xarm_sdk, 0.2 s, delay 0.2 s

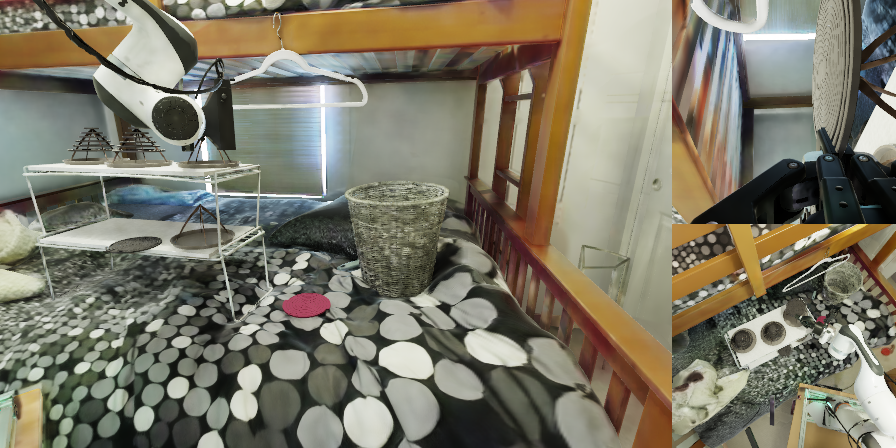R 452 -488 564, 95 -31 -4, -3 5 -100, 5. Camera -498 -238 587, 77 -56 -31, -60 -80 -2
arm.set_servo_cartesian([452.5, -488.3, 564.0, -92.5, 2.5, -108.0])
arm.set_gripper_position(47)

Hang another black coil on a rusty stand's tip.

arm.set_servo_cartesian([449.6, -482.1, 550.5, -93.7, 2.9, -107.5])
arm.set_gripper_position(3)
